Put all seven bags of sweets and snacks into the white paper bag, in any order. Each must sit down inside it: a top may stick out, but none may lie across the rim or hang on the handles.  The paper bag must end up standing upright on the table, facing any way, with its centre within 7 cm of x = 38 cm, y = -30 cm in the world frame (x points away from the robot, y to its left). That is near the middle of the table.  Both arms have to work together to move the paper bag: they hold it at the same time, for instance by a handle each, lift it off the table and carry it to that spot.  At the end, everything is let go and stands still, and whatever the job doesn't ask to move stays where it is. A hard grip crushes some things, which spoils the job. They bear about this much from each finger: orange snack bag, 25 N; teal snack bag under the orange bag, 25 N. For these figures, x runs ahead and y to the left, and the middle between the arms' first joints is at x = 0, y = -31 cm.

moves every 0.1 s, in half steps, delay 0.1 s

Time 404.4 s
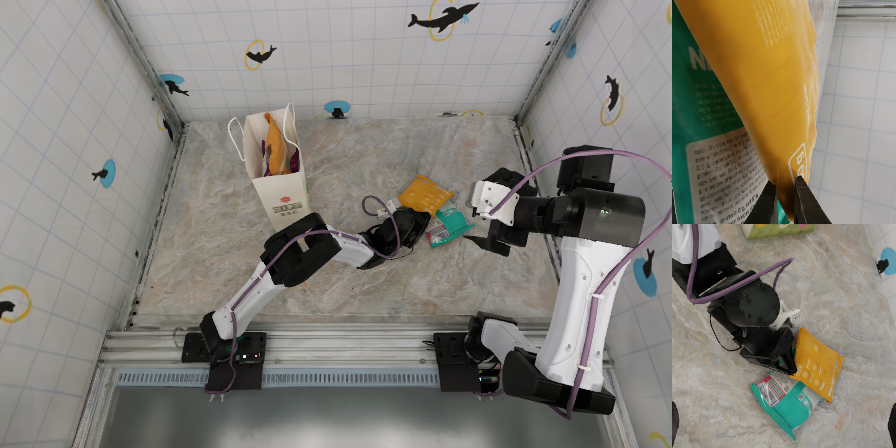C561 R558651341447569550527458587095 L558726383571534562525406523007

L503494501501500497495
L499472498502500499504
L496448495
L492426495
L488404491
L486384490
L483378489
L481414490
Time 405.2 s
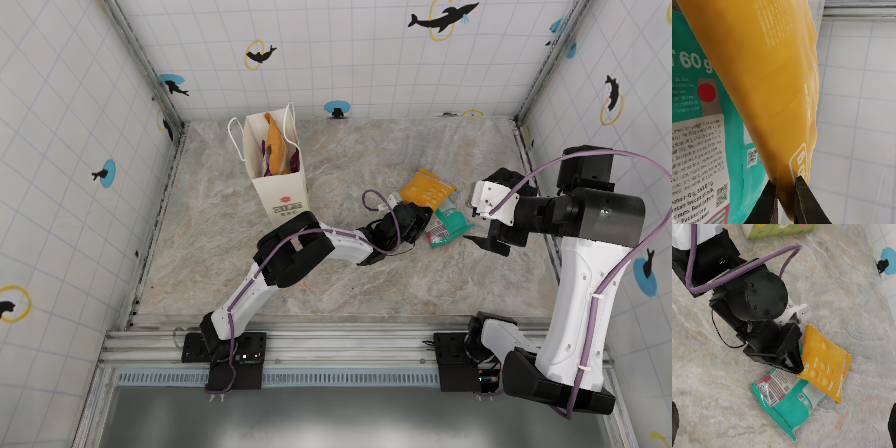C561 R558651341447569550527458587095 L559714383571531562523405522007

L481454490
L482482492496500508500
L482490492496500508500
L485486493
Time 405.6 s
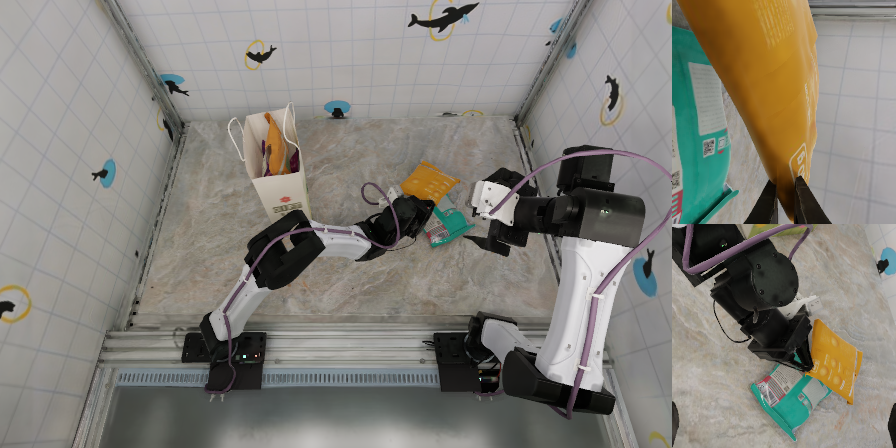C561 R558651341447569550527458587095 L558711383571532562523405522007

L485482493
L487480492
L492478495
L497484497
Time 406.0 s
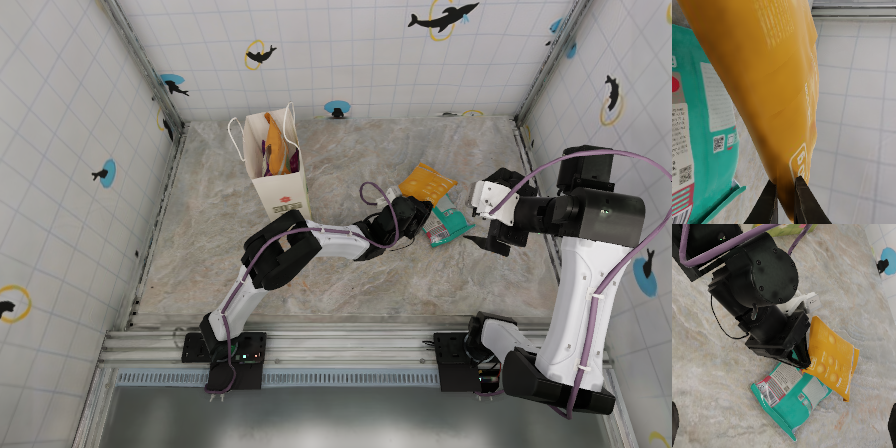C561 R558651341447569550527458587095 L557709382571533562524406523007

hold
L498510501
L498510501
L500506500
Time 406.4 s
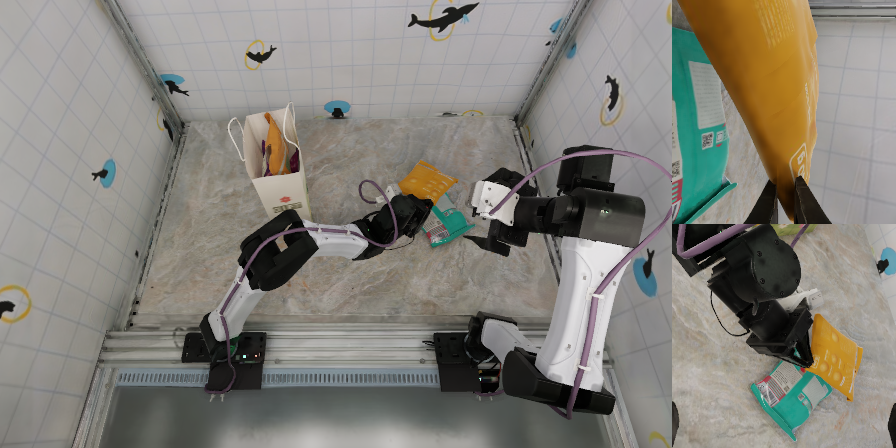C561 R558651341447569550527458587095 L556708382571533562524406523007

L502504499
L500504500
L501504502
L500504500
L502504499
L500504500
L473466508502496510500
L443430514505494519500
L419392517508490527500
L404360528512488528500
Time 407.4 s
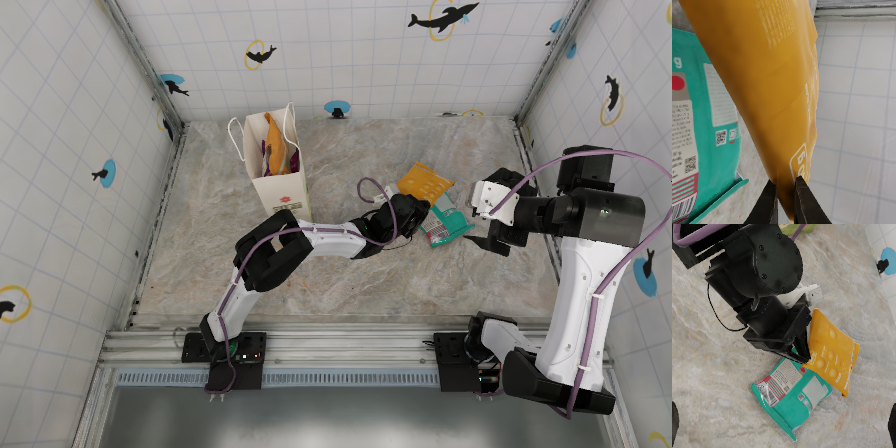C561 R558651341447569550527458587095 L552702381568539562532408522008

L395364534513484531500
L391388535509484537500
L393402532508484540500
L391398529508484540500
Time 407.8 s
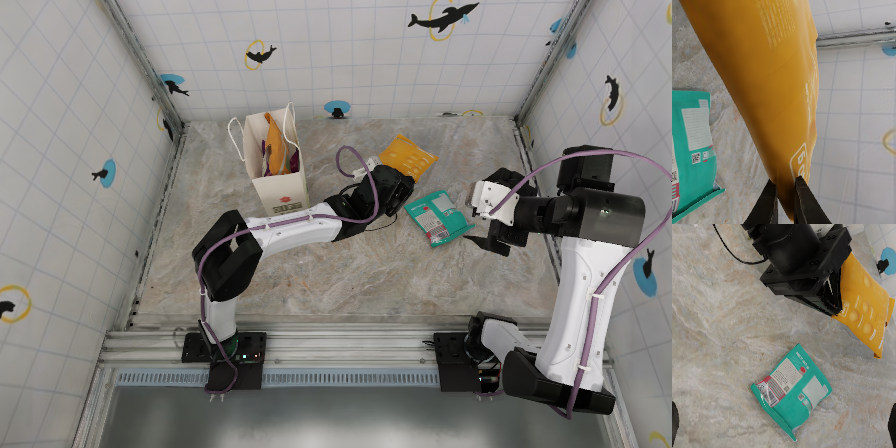C561 R558651341447569550527458587095 L537681385560543568542411519008

L386390526510486539500
L382384526511486536500
L377384525513488536500
L375390524513488536500
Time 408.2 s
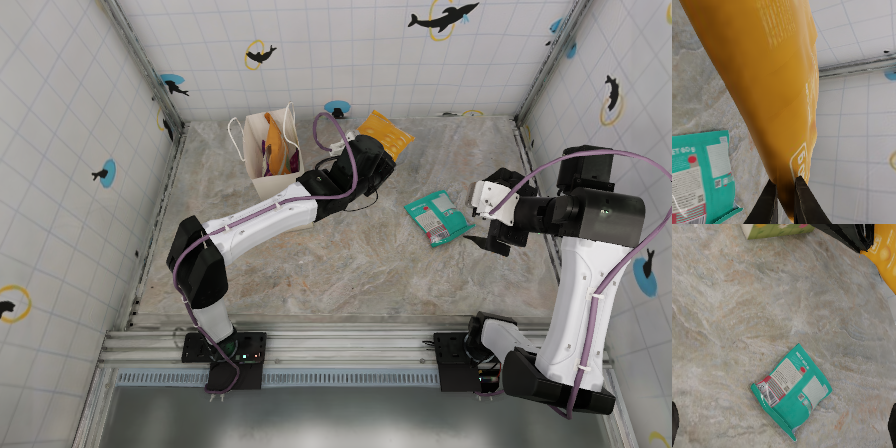C561 R558651341447569550527458587095 L522664389550547572554418516008

L374396522513488536500
L371398519513490536500
L368400518513492536500
L366402517513492536500
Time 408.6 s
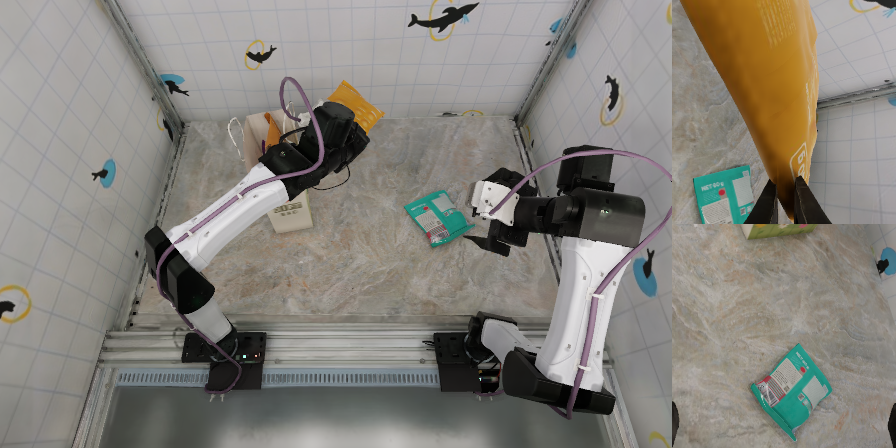C561 R558651341447569550527458587095 L504648393540549577565425514008

L364404513513496536500
L365410510512498534500
L379426505510502533500
L396440501506504530500
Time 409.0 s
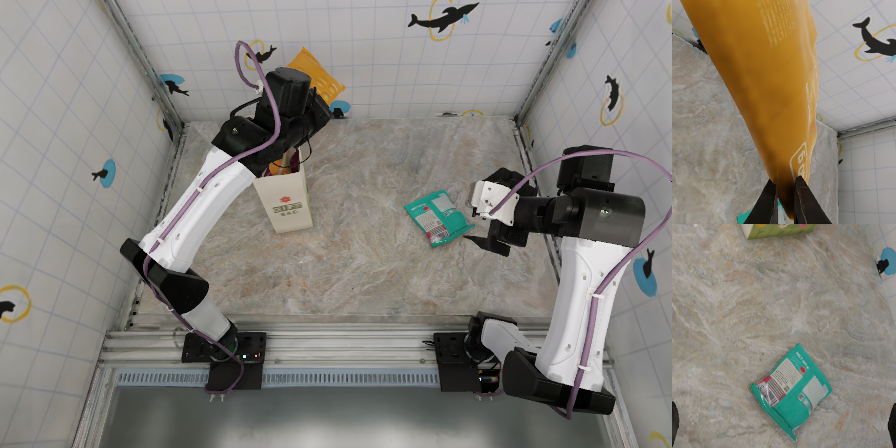C561 R558651341447569550527458587095 L483634398529548583575435512008

L412450498505506526500
L440464494503508520500
L438476499501508521500
L430482506501510525500
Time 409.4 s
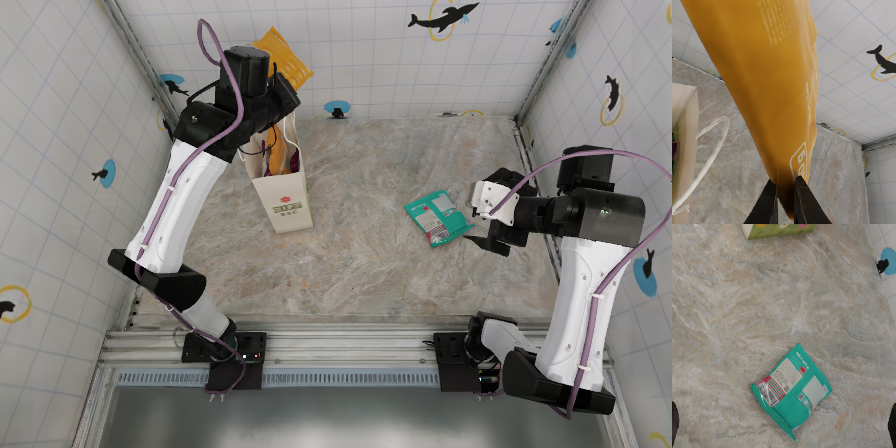C561 R558651341447569550527458587095 L471628399525549583582444509008

L427482509502508525500
L440500517498510530500
L459526521492516537500
L473560520483520540500
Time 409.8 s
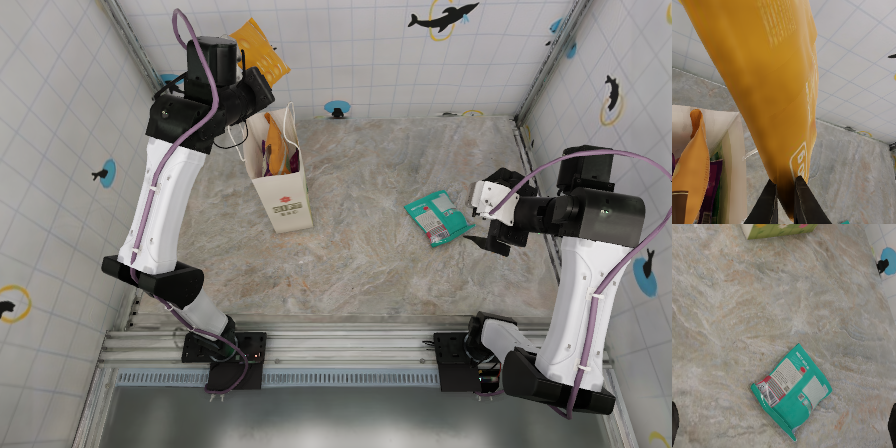C561 R558651341447569550527458587095 L459625400520551583589455506008

L477590519473520544500
L488576513477516532500
L493582498473516525500
L496588484470514522500
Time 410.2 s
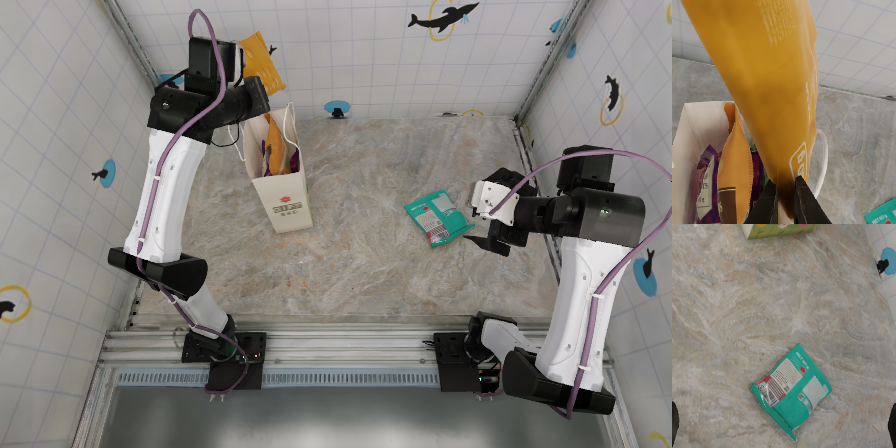C561 R558651341447569550527458587095 L457634401518562577596471501008

L496580484472510516500
L499576468469510515500
L503570454468510512500
L505554460475508507500
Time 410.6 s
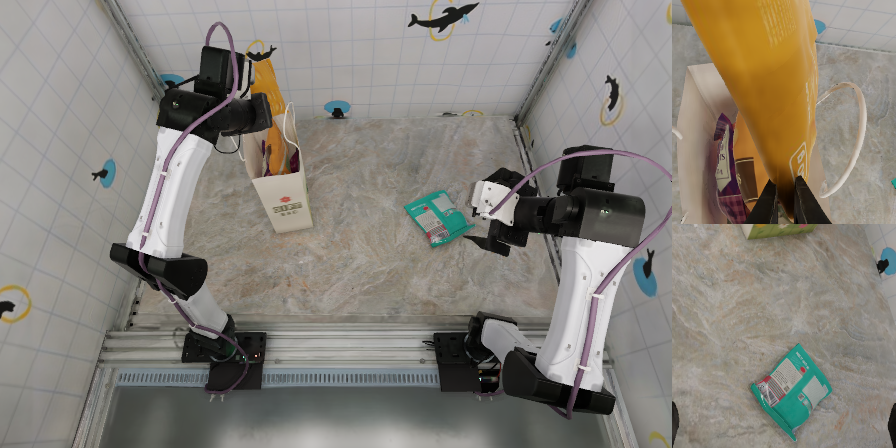C561 R558651341447569550527458587095 L456645398516573566598480499008

L505556449470508506500
L514552438470508505500
L517556436463506505500
L519562440462504505500
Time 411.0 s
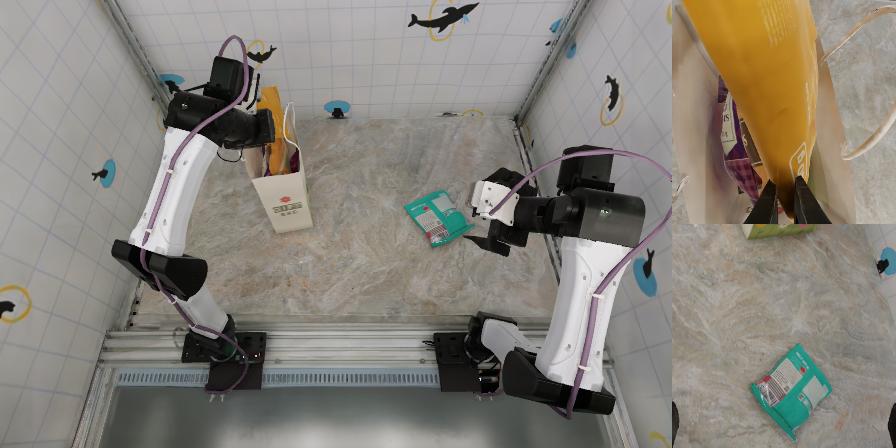C561 R558651341447569550527458587095 L458654392515583554599483498008

L513546459469500503500
L512552479467496503500
L512558491465492504500
L515560501466490506500
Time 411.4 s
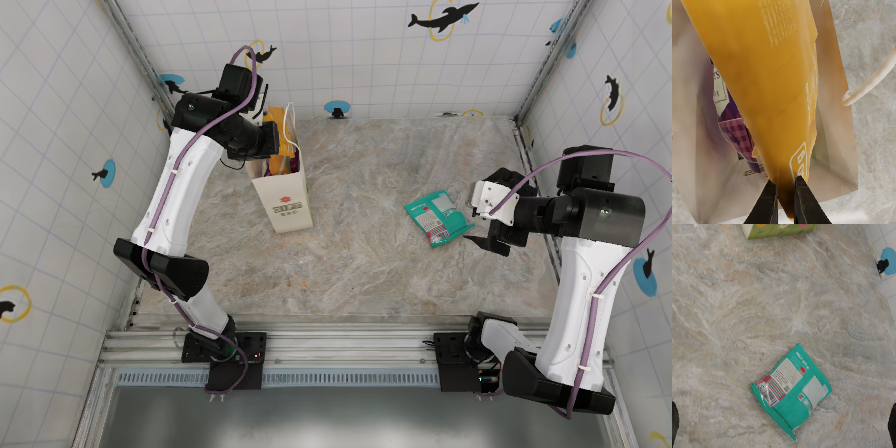C561 R558651341447569550527458587095 L459659388514589544599485499008

L512542498474492503500
L511530494480492503500
L505524492484490502500
L506528494482490502500
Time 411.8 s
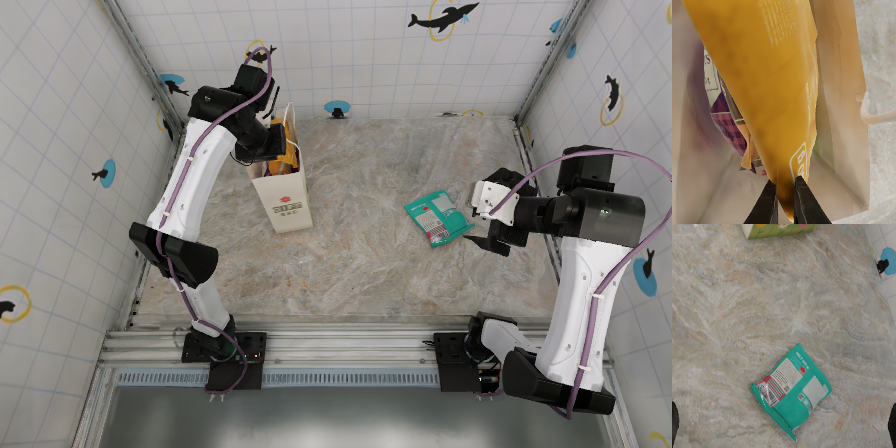C561 R558651341447569550527458587095 L460663389512592537599486502008

L508534497482490504500
L508536497481490505500
L506536498481490505500
L505530496482490504500
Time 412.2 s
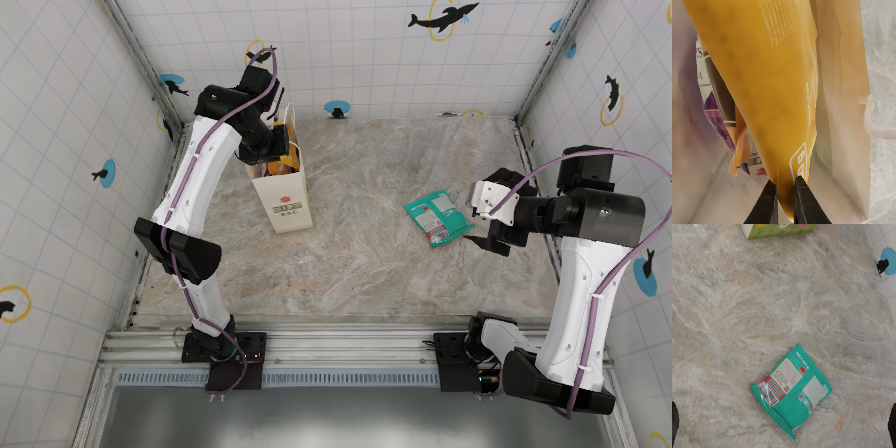C561 R558651341447569550527458587095 L462666389511594534599487504008

L502524495484490504500
L499518492487492505500
L499516492489494504500
L499516492489494504500
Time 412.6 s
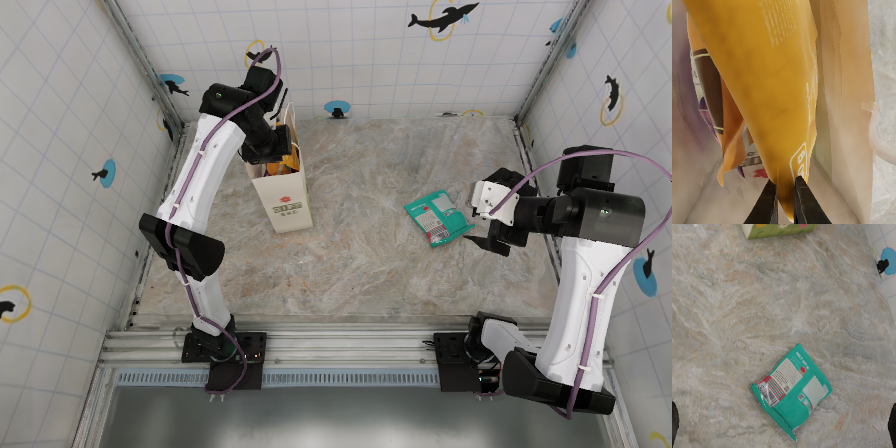C561 R558651341447569550527458587095 L462667390511594532599487506008

L499516492489494504500
L500514494491494503500
L498512494492496503500
L497504497
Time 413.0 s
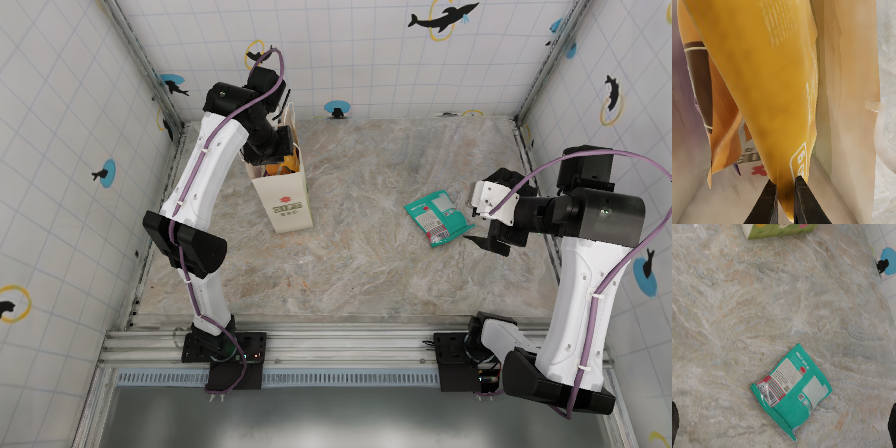C561 R558651341447569550527458587095 L462669389509595528599488508008

L496500499
hold
hold
hold
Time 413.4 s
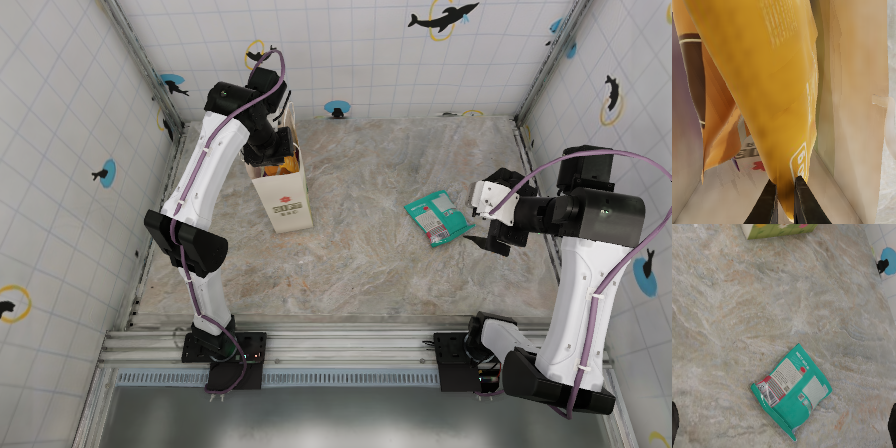C561 R558651341447569550527458587095 L462669388509596527599488509008

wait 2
L499500503503500501516
L498500501501500502516
L498500501501500502509
hold
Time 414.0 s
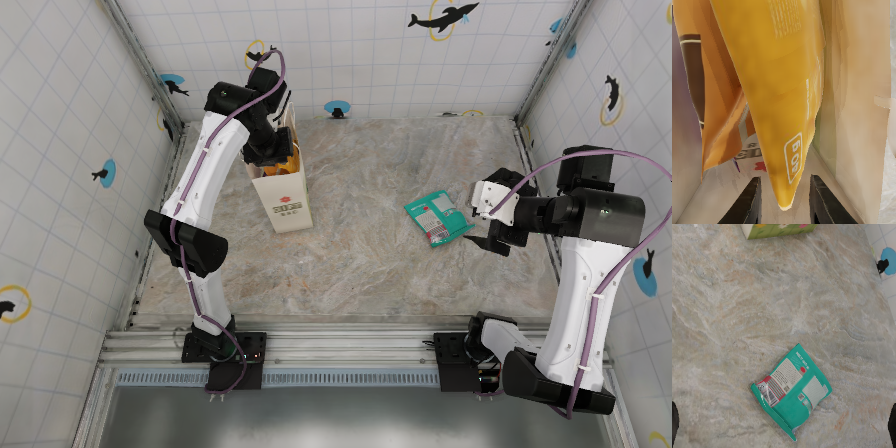C561 R558651341447569550527458587095 L462669389508596528599489509022

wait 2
L500474494508500499500
L498448490519498500500
L496424484527498499500
L496402478535496498500
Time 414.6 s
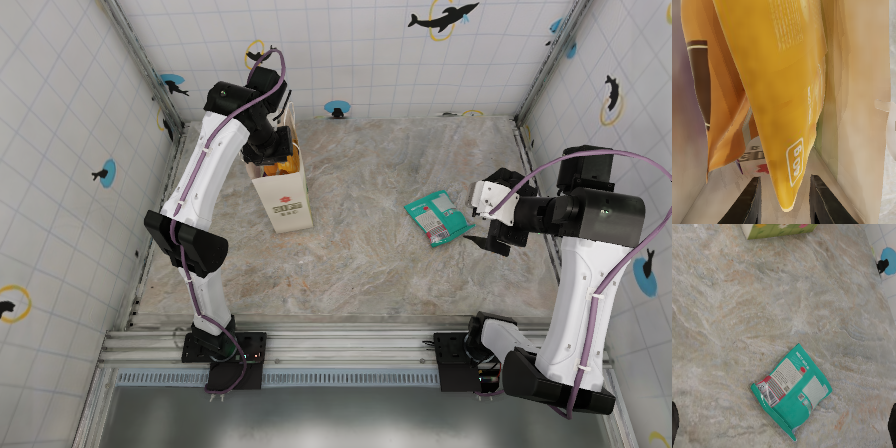C561 R558651341447569550527458587095 L462668389506595531599490509022

L492384471542494498500
L488378468545492501500
L485390463545490507500
L479406461543486512500
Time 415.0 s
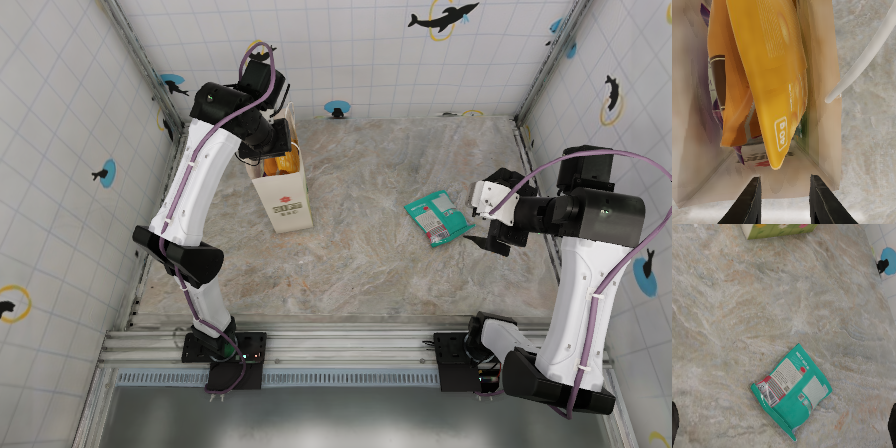C561 R558651341447569550527458587095 L462653385505587549599490508022

L477432466535484515500
L476454475526482514500
L474474482520482514500
L477484485516484515500
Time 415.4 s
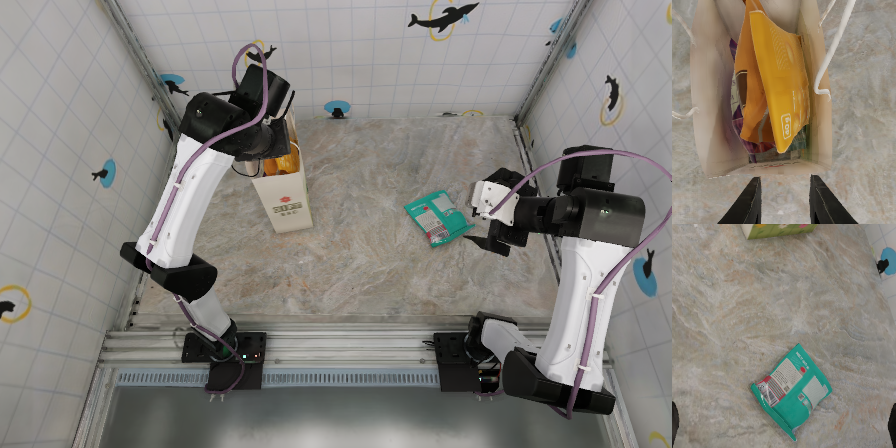C561 R558651341447569550527458587095 L461645381496580560599496512022

L479484482516486514500
L479480484513488508500
L478480487511492502500
L481482488508494499500
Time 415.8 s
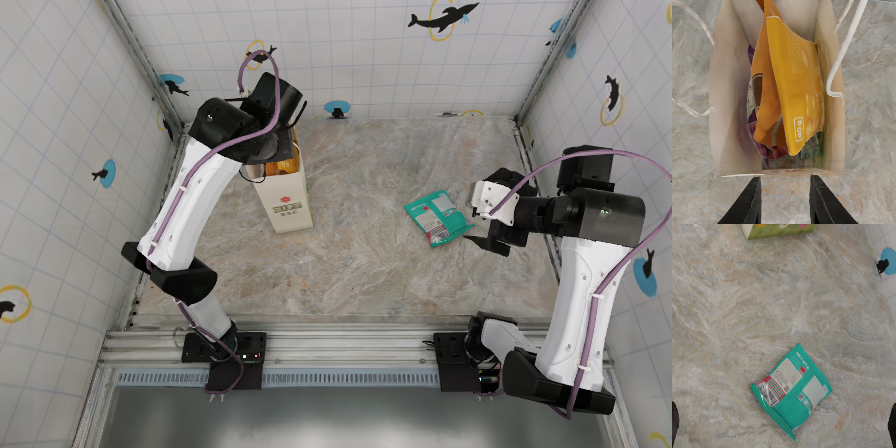C561 R558651341447569550527458587095 L461645380489577563599501516022

L485486488506496500500
L488486490506496498500
L488486491506496498500
L490488491
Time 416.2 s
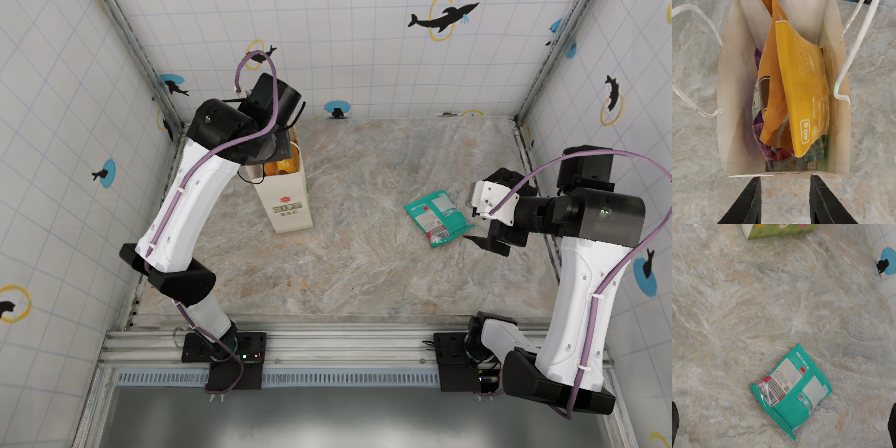C561 R558651341447569550527458587095 L460644379488576564598501517022

L494492494
hold
hold
L505504502
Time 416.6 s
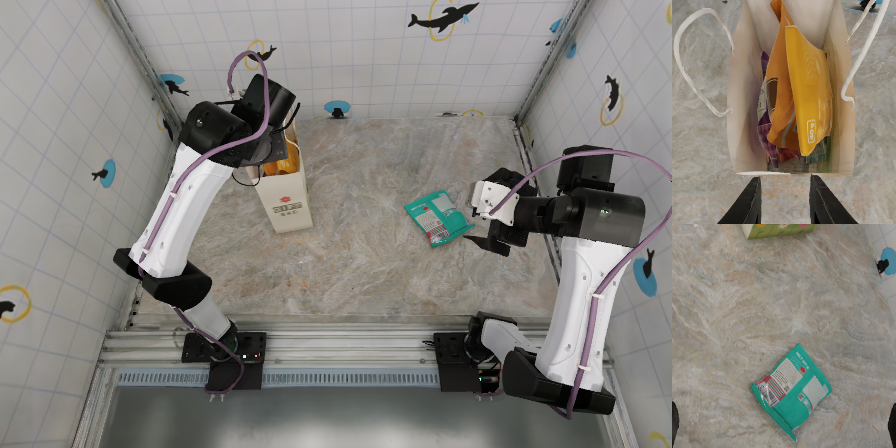C561 R558651341447569550527458587095 L458643378488575565598500518022

L503502503
L503502503
L503502503
L503502503
L503502503
L503502503
hold
R478498516491506512494 L489494510499504485500
R458496532484512525494 L475488520498508471500
R444494550479518535490 L466480525499512456508
R443496567474526539493 L462468524503516448508
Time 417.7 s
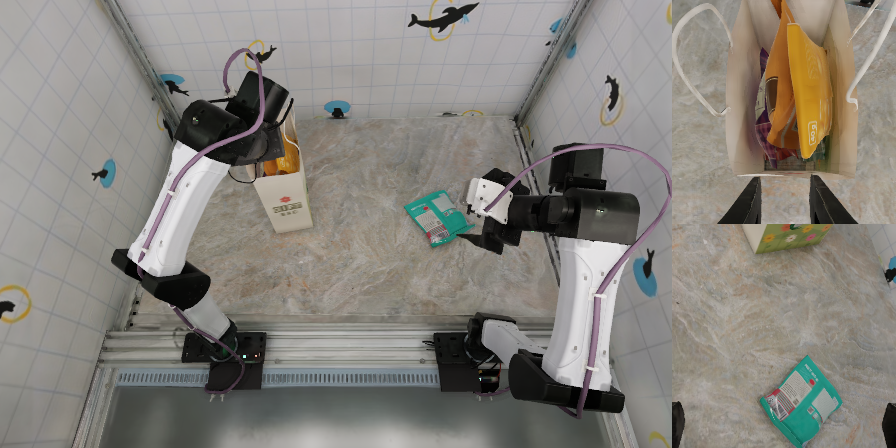C561 R552650342441567545531467589087 L454644381492578562598493521026

R440494575473528542490 L477462519508524444508
R437490578475530543493 L488464519509528442500
R435486579476532545491 L494470524509530442506
R432482578476532545494 L496470525511532443500
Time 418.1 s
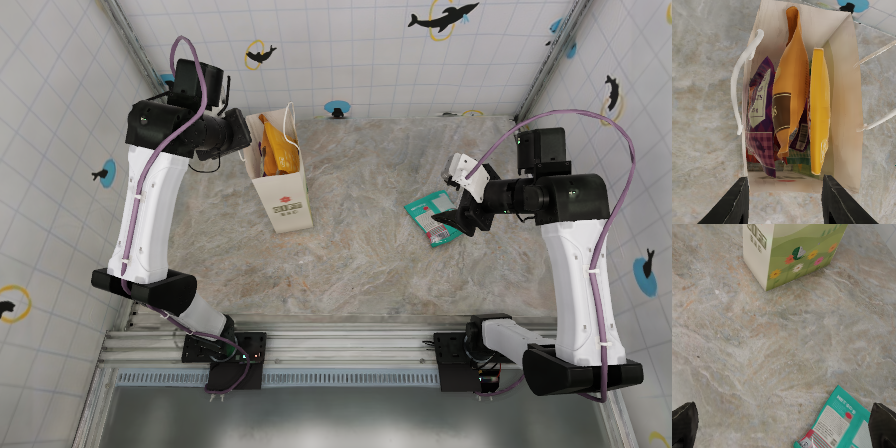C561 R542652350433563540544490589075 L444642384512578562593469520035

R430474578478530546490 L500470523515534441506
R429476579478530546493 L500466519519534440500
R427476580478530546490 L502462516521532441505
R426474578478528546494 L502460516526532442500
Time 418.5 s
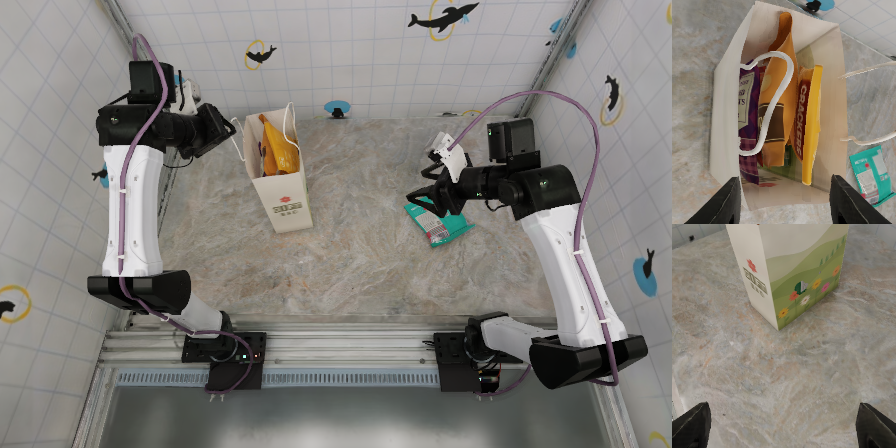C561 R531651359426554539554514583062 L437644388535572560582446517042

R427470581481530547491 L505462515528532441500
R427472581481530547493 L503464514528530441500
R425470582483530547490 L505464515530530442500
R426468584483530547493 L505462515533530444500
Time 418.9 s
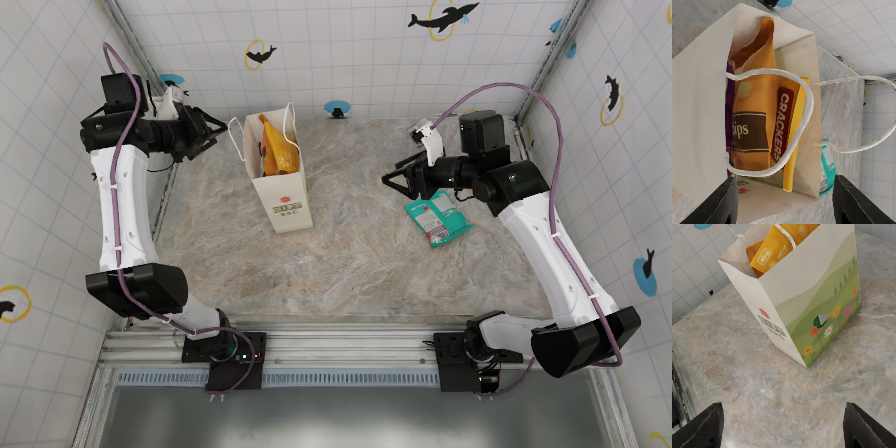C561 R519650367420545540557538573050 L434647392556558559566425511044

R428466583483532547493 L505464515533528444500
R430466583483532548500 L504466516530528442500
R429464581483532548500 L501468515528528443500
R431464580484532550500 L497470514528528443500
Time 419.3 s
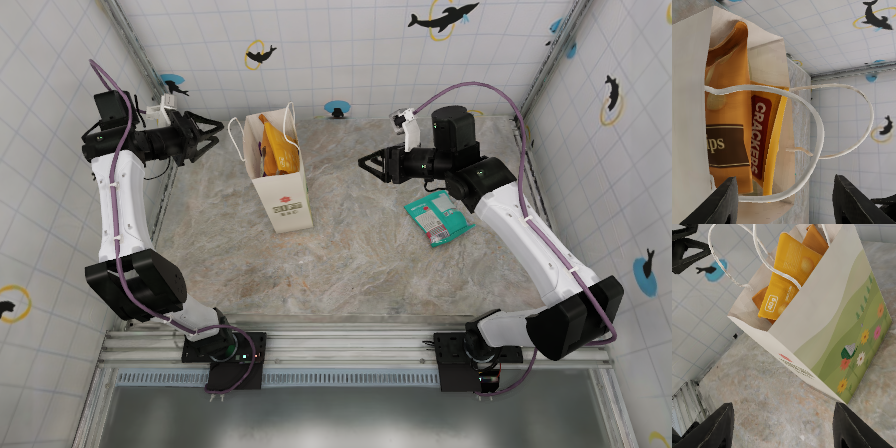C561 R507649375416535542555559559044 L433649395572538558545411502044

R431462580484532550500 L497470510523524458500
R433462579484534550500 L499468504520520472500
R434460577487534552500 L502464499517516483500
R434458577487534552500 L502472495515512488500
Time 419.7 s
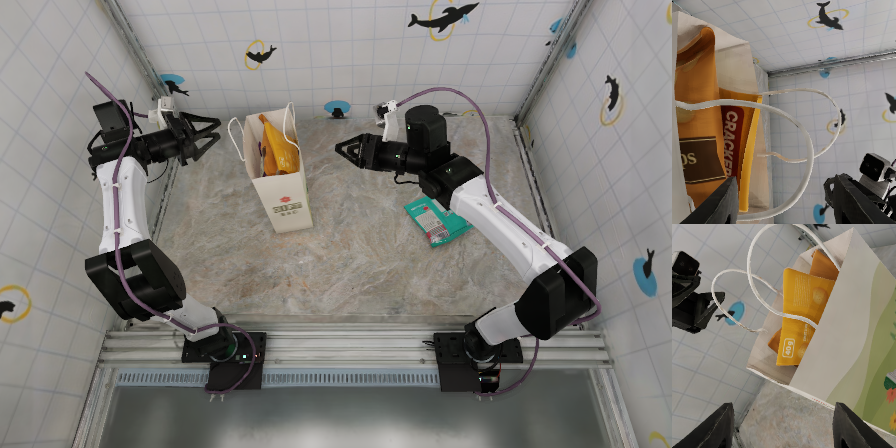C561 R495650384416526547548577542044 L432648397580523556532405494044

R436452576487534553500 L500480494511510490500
R438446576488534555500 L498484494507510491500
R460434559499528545500 L499486492506508494500
R467422555504526545500 L500490494504506494500
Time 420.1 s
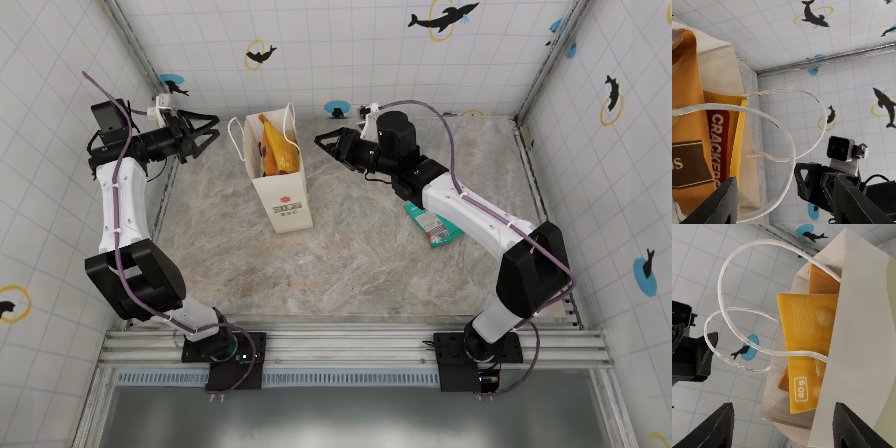C561 R485654392418521553538589524044 L432647397582519555529405491044

R470420551506526545500 L501492497503504497500
R465426551505524543500 L502496499
R474440539506520534500
R481442537505518532500
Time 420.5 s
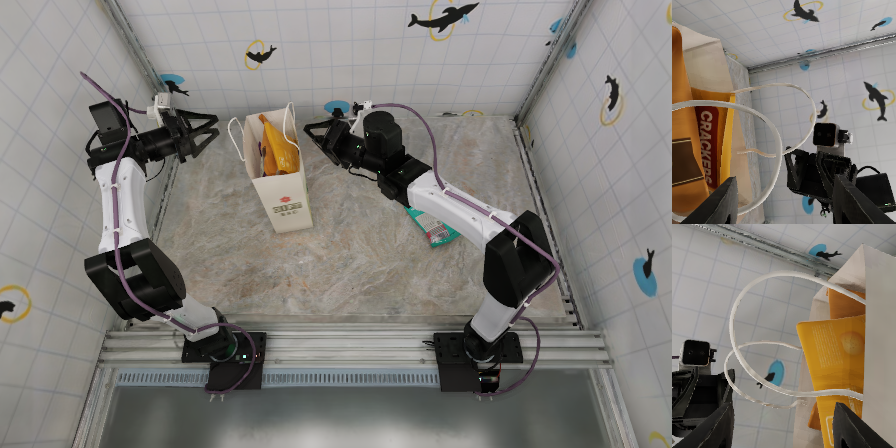C561 R479651397420513559528595516044 L433646396583517553527404488044

R485438535507518531500
R482436532508518529500
R483444530509516526500
R484446527509516524500
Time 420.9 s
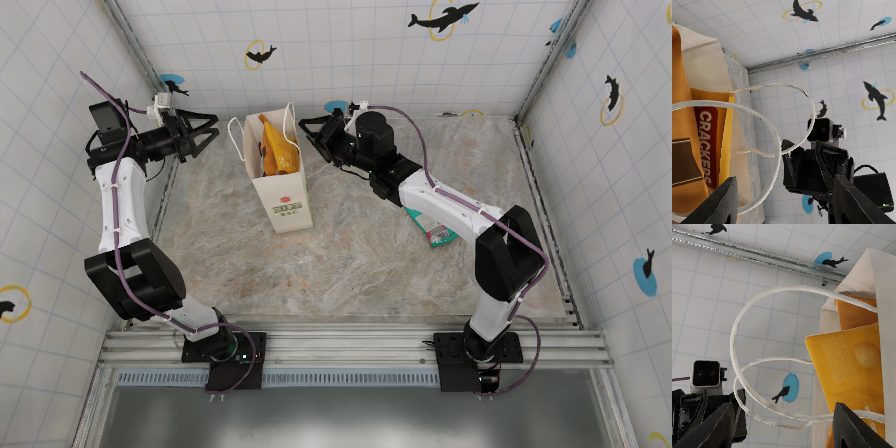C561 R477650399422510562521597512044 L433645396583517553527404488044

R487448528509516524500
R487448528509516524500
R490448525511514524500
R493448522512512521500
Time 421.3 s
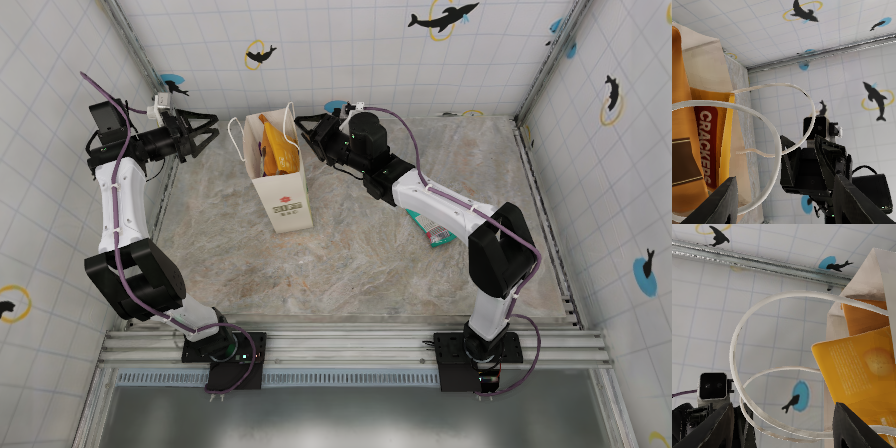C561 R475650401423508564517598508044 L432646396583517553527404489044

R498448518514510516500
R499446515516510515500
R499448515516510514500
R499450515516510514500
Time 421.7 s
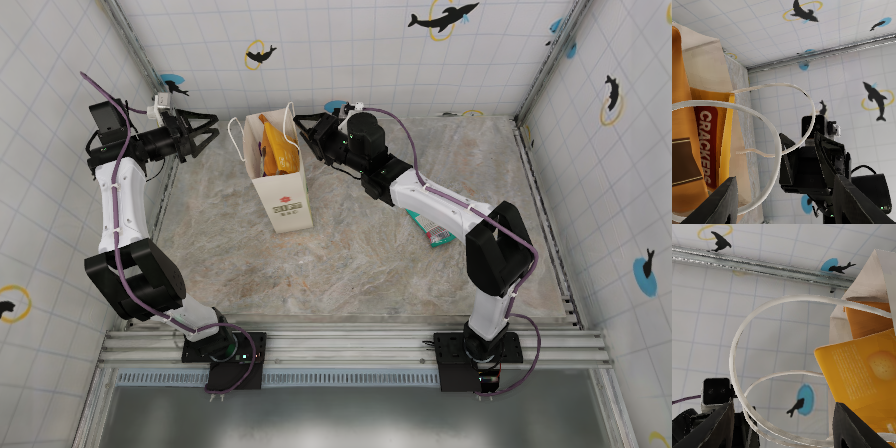C561 R475649402424506565515599508044 L432646396583517553527404489044

R500456511513508512500
R500468506510506509500
R501480504506502506500
R499492503
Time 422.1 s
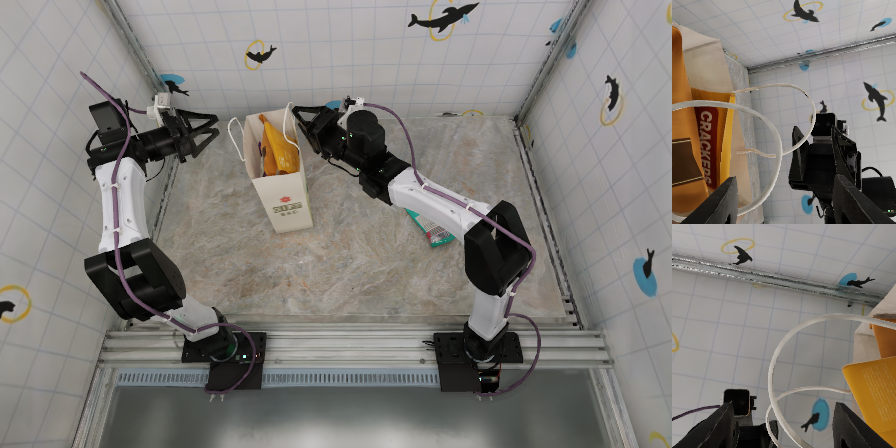C561 R475644404426499568511599513044 L432646397583517553527404489044

hold
hold
hold
hold
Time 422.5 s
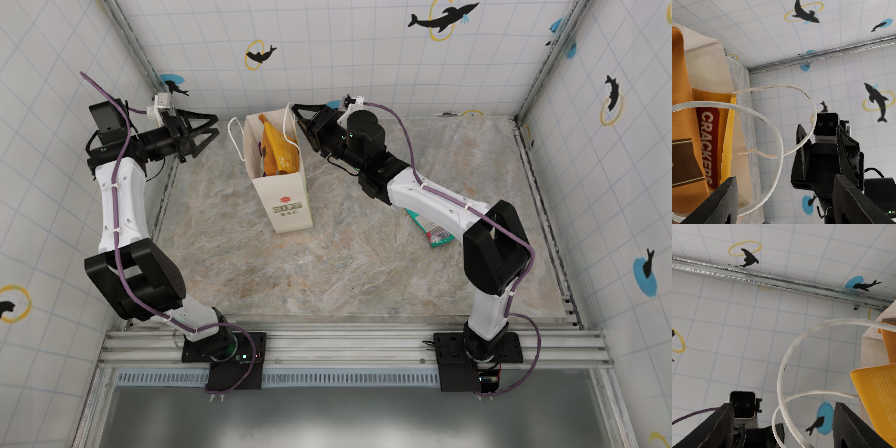C561 R474643404426498568510599514044 L432646397583517553527404489044

hold
R483498512 L513504508
R470496522 L524506515
R466498525 L527508516
R469512520494500496500 L533502514
R472520516494500494500 L527496511
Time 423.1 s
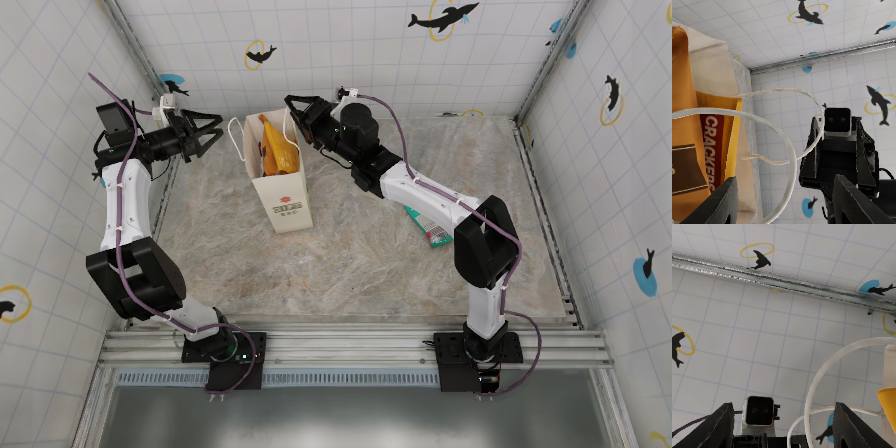C561 R470639408426493567507598517044 L435648399583518553526404491044

R476524515491502493500 L522494509
R479524514491502493500 L520492508
R486524509491502493500 L517492505
R487524511491500493500 L518492502
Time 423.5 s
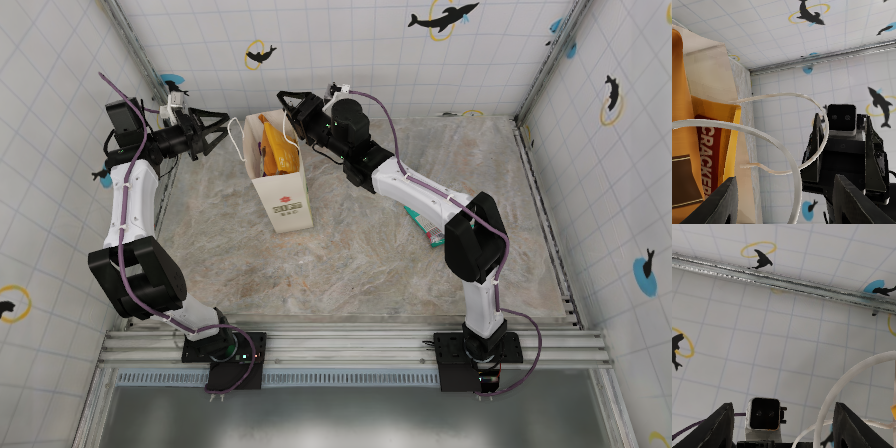C561 R466639410426494567507598517044 L437649401583517554526404491044

R487524511493500492500 L518494502
R485522512493500492500 L520494501
R486522509493500492500 L518494502
R491522505494500494500 L515492499
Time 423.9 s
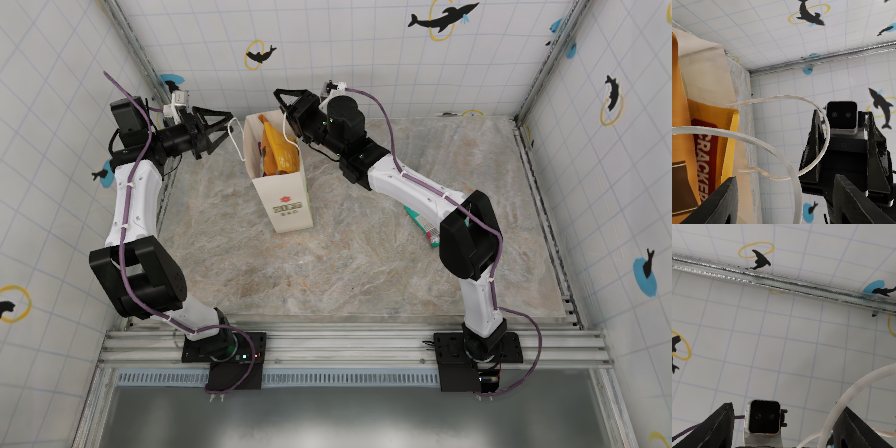C561 R464639411426494567507598516044 L439649402583517554526404491044

R494522502494500494500 L510492498
R496522501494502494491 L508492497504502501491
R496522501494502494491 L509492495504502501491
R496518501494502496482 L509494495504502501482
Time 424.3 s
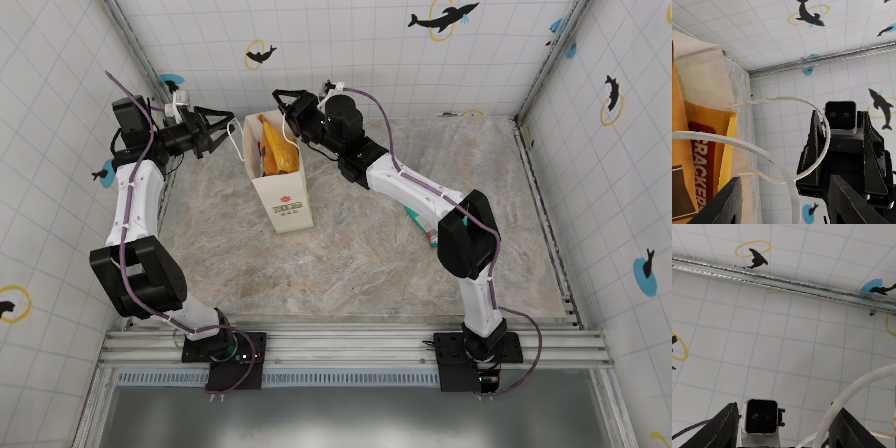C561 R464640412426496567508598515036 L439649402582517554527404490035

R498514501496500495482 L509494495503502501482
R497506499497500497482 L509492495503502501482
R499498498499500498485 L507490495503500501486
R499492496502498499488 L502490495503500501489
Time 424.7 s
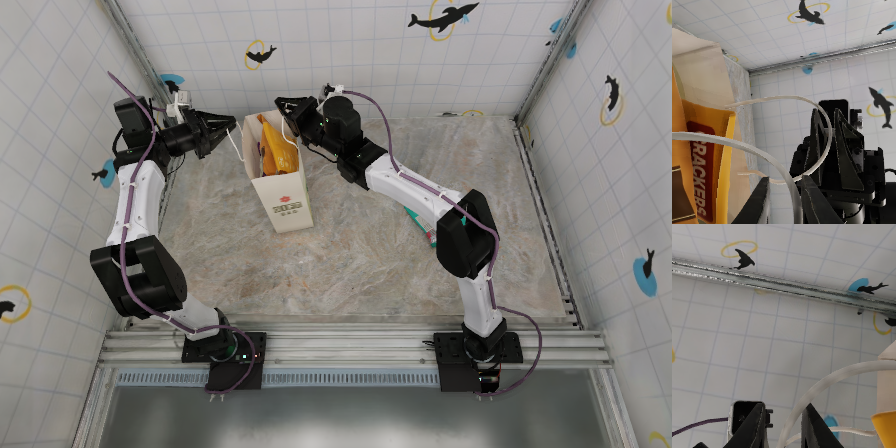C561 R464644413427500568511599512008 L440650402583517554527404490007

R498484494503498503492 L502488495504500501493
R498484494505498502495 L502490495503500501495
R498484494505498502495 L502490495503500501495
R498484494 L501490496
R498486494 L501490496
R498486494 L501490496
R499486496 L501490496
R499486496 L501490496
R501486496 L501490496
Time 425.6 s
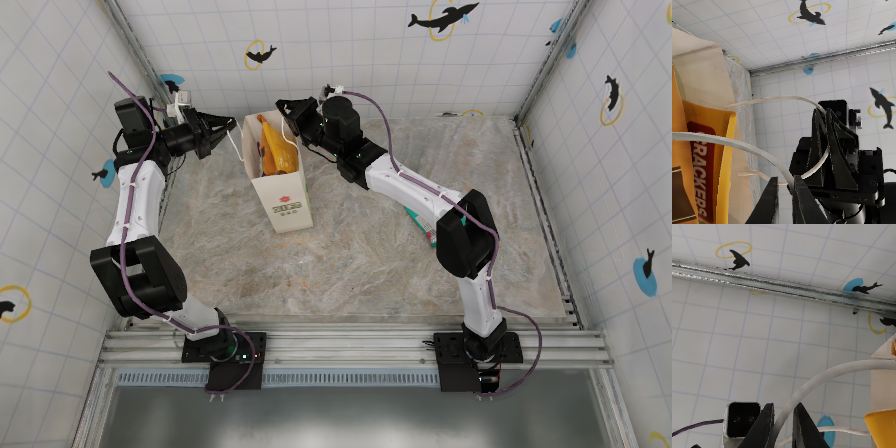C561 R464644413427501568511599511007 L440650402582518554527404490007

R501486496 L501492497
R501488497 L501492497
R501486497 L501492497
R501486497 L501492497
